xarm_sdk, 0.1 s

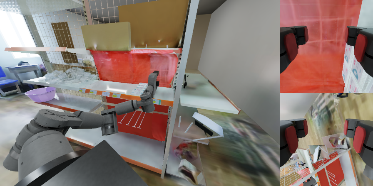R 256 -511 140, 77 -1 -64, -64 4 -77, 106. L 924 508 92, 92 39 -6, -8 2 -100, 106. Base. Head 40 26. Camera 116 30 376, 68 59 -43, 65 -76 0
right.set_servo_cartesian([255.7, -511.3, 139.8, -129.5, 1.3, -91.7])
right.set_gripper_position(850)
left.set_servo_cartesian([923.8, 507.9, 92.0, -93.6, 3.0, -67.0])
left.set_gripper_position(850)
base.move(0.0, 0.0, 0.0)
head.move(40.1, 25.8)

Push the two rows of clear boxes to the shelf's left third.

right.set_servo_cartesian([255.6, -511.4, 139.5, -129.6, 1.3, -91.7])
left.set_servo_cartesian([920.6, 516.9, 91.9, -93.7, 3.0, -66.8])
